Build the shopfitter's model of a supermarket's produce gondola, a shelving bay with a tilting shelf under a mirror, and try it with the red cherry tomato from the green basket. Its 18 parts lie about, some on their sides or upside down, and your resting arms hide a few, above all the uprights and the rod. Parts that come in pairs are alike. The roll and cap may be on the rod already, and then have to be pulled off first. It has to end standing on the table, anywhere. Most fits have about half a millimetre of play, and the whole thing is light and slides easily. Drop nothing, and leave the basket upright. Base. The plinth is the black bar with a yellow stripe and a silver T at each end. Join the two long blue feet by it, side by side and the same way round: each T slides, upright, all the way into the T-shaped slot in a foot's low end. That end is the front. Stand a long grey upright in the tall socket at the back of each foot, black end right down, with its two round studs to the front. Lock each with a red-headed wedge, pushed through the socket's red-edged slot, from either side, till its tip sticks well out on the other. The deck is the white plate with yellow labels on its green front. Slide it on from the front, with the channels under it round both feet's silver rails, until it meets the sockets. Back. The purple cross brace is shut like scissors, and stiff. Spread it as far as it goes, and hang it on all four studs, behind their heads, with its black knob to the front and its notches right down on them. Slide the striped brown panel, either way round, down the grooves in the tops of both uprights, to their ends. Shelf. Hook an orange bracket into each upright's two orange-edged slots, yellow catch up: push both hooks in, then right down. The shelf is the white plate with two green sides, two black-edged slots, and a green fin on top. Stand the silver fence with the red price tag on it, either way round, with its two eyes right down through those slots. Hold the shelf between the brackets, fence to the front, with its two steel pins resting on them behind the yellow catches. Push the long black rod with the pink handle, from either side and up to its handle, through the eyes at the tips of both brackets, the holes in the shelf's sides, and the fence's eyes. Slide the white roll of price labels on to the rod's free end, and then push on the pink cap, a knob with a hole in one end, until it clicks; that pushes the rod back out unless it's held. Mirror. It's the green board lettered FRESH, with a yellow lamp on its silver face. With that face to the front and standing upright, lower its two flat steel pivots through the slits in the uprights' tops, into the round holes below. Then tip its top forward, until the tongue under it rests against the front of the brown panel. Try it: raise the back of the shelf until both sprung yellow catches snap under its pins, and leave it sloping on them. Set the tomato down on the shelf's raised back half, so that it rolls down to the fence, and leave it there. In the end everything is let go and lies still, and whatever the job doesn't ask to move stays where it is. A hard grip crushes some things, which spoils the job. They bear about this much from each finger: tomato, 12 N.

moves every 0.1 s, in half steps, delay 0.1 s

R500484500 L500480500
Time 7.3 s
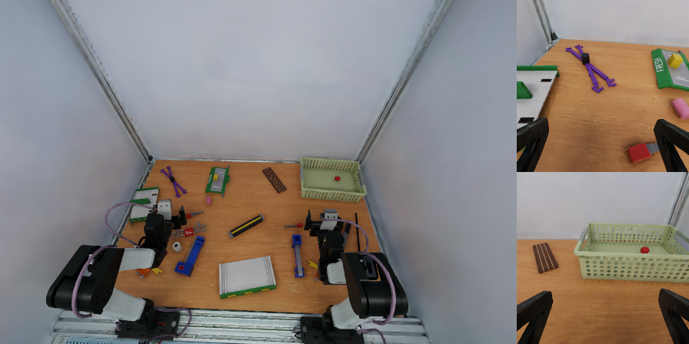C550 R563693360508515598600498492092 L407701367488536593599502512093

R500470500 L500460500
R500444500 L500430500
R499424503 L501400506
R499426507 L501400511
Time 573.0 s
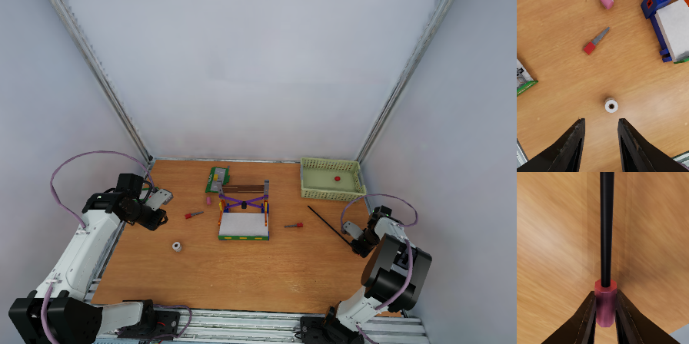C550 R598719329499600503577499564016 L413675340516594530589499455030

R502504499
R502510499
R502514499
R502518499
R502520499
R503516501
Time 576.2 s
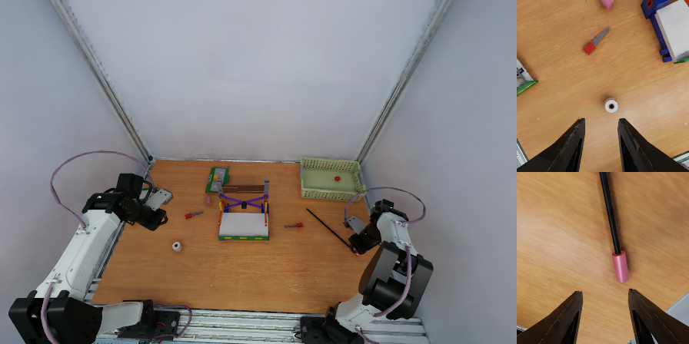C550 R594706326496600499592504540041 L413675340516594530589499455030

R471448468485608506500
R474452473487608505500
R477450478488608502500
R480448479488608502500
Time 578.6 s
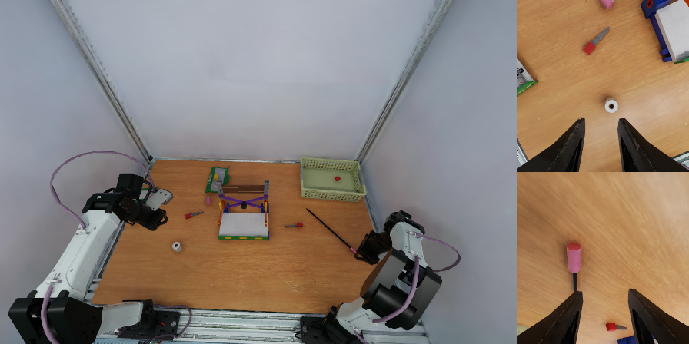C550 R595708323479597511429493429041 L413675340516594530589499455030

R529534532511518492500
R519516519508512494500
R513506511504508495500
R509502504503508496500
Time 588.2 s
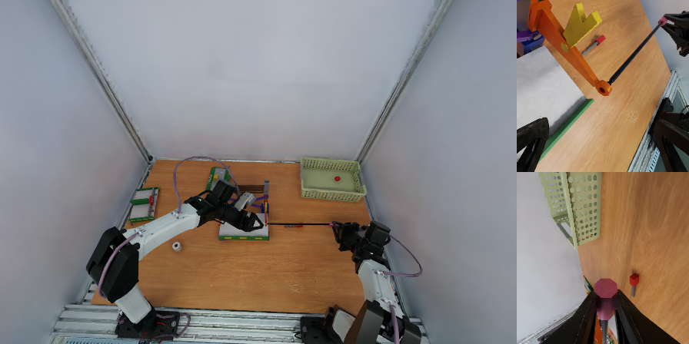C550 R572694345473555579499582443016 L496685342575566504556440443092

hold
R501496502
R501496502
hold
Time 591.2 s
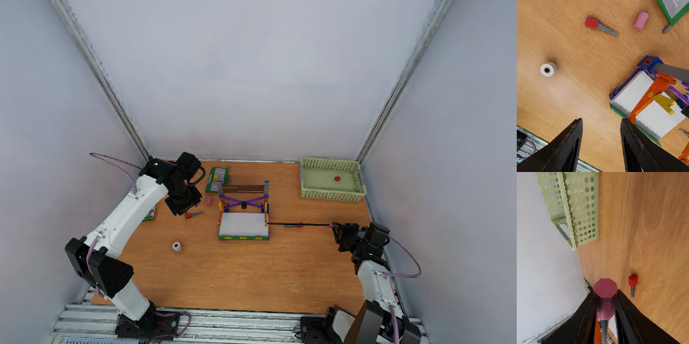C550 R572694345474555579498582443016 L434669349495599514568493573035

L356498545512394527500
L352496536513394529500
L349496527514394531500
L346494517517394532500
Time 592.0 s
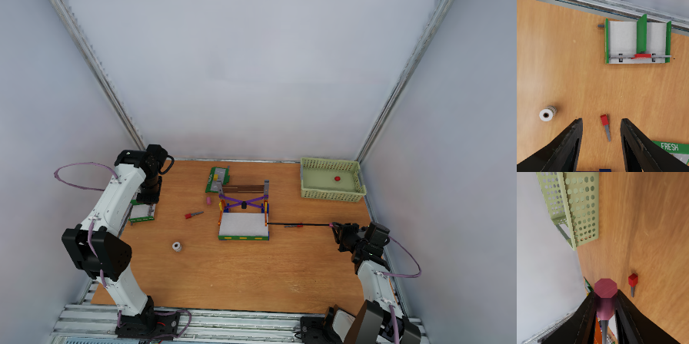C550 R572694345474555579498582443016 L397671358464593507485486598035

L383542565494462544500
L401578591481494544500
L413602604472512545500
L415612600467522545500
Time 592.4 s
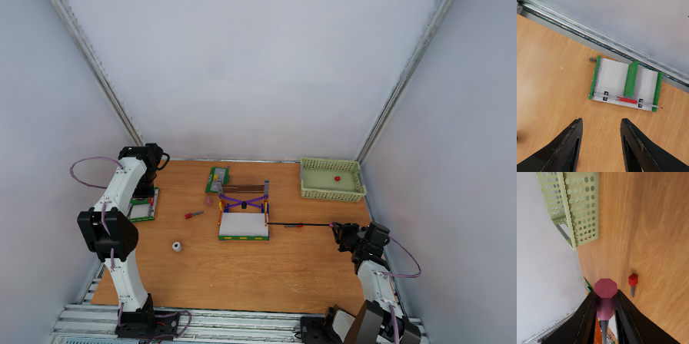C550 R572694345474555579498582443016 L381683369448585495470487594035

L414610598467528545500
L421592572472524537500
L428574548479520532500
L441540525488512524500
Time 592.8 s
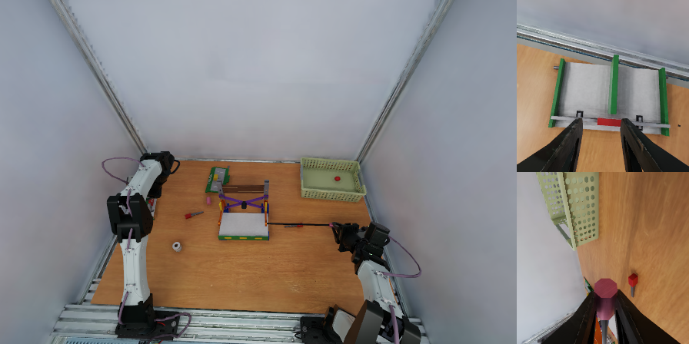C550 R572694345474555579498582443016 L374704381436576489482499598035

L449514516496508518500
L462504505497504515500
L470502498493502513500
L475496495493502513500
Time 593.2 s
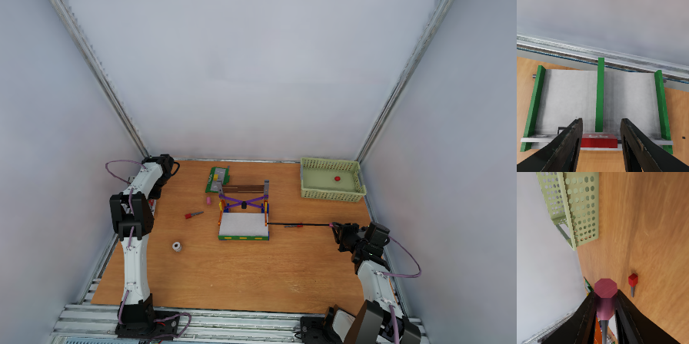C550 R572694345474555579498582443016 L370706384434574491485498599035

L475494495495500512500
L477494494495500512500
L477494494494500510500
L478496493494500510500
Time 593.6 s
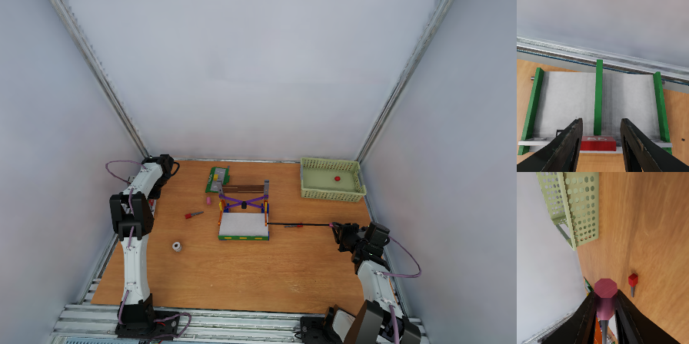C550 R572694345474555579498582443016 L370706384432573492485497599035

L484500495495500507500
L491502496496500505500
hold
hold
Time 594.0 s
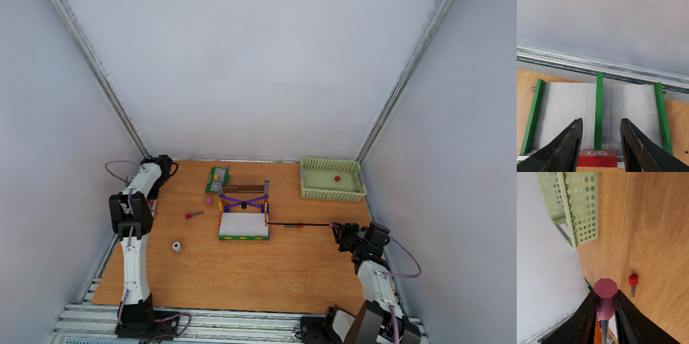C550 R572694345474555579498582443016 L367706383429570490485499599035

hold
L504498498
L504498498
hold
hold
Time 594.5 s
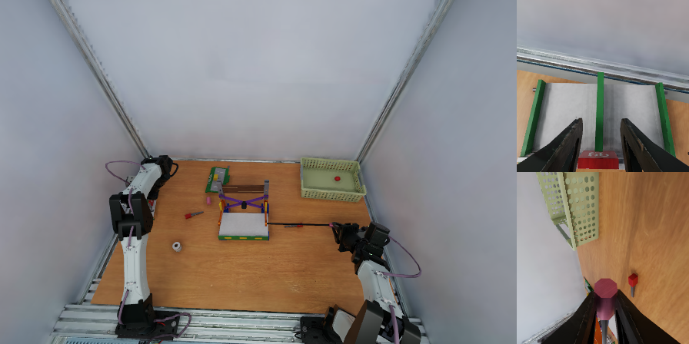C550 R572694345474555579498582443016 L367706383429570490485499599035

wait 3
L493510499
L483518498
L476524497
L477518499
L477512503
L482508505506500499500
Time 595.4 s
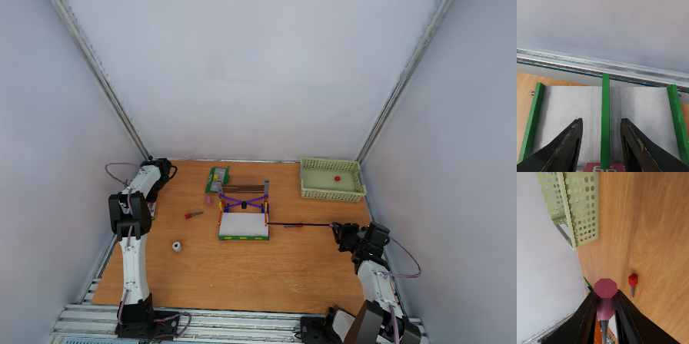C550 R572694345474555579498582443016 L365710381430570488485502599035

L484508504506502499500
L482506505506500499500
L480506506507500501500
L480502506508500498500
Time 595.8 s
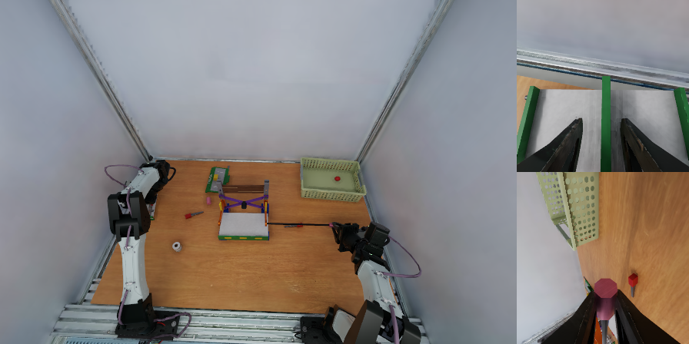C550 R572694345474555579498582443016 L363712381430570488485503599035

L487502505506500499500
L491498505506500499500
L496496505506500499500
L497496504506500499500
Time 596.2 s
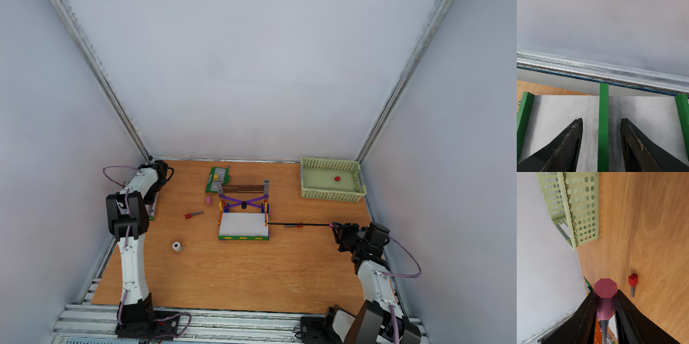C550 R572694345474555579498582443016 L361713381429570488485502599035

L497494504506500499500
L497492504506500499500
L497490504506500499500
L497488504506500499500
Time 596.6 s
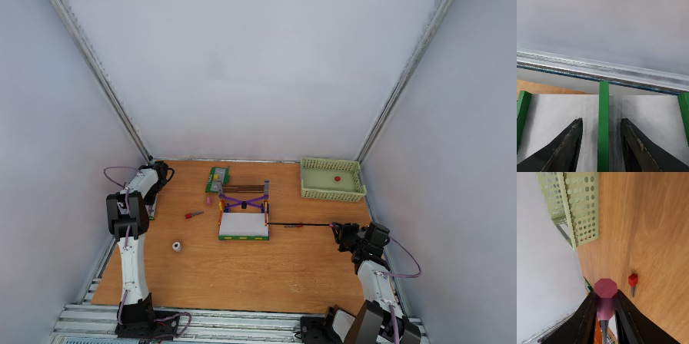C550 R572694345474555579498582443016 L361714381429570488486502599035

L497486504
L499490503
hold
L503504501
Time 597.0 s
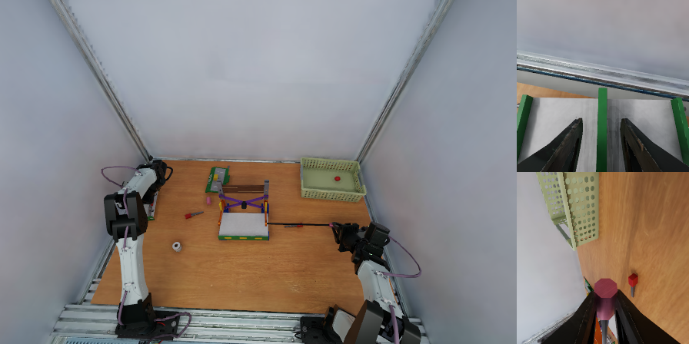C550 R572694345474555579498582443016 L360712381429570490485499599035

L502506499
L502506499
L502506499
L502504499499500498466
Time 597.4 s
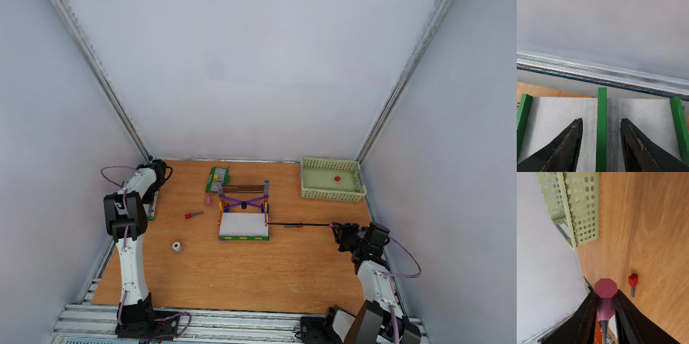C550 R572694345474555579498582443016 L360712381430570490485499599035

L502504499499500498466
L500504500497500499481
L500504500500500500494
L500504500500500500494
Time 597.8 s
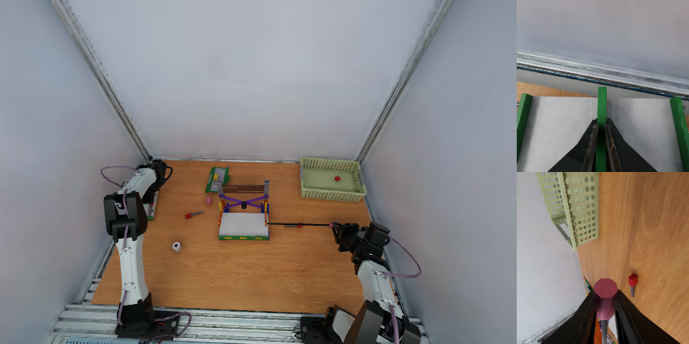C550 R572694345474555579498582443016 L360712381430571490486499599007

L500504500500500500494
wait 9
L500490500
L499478498
L500458500
L500440500
L500428500
L497422504
L511418503504504503494
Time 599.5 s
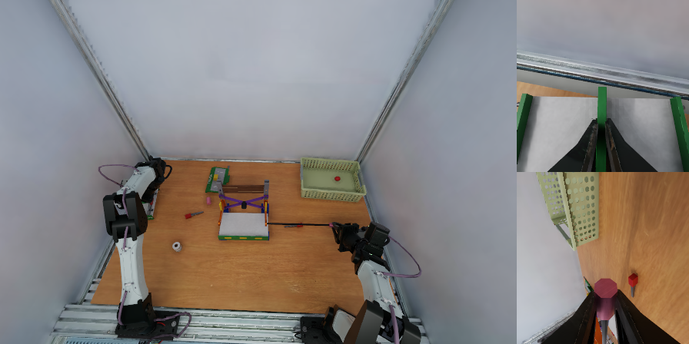C550 R572694345474555579498582443016 L361709381431571489486501599007

L523412506506508503494
L554386507513518502494
L581354511521528500494
L610324511527538499494
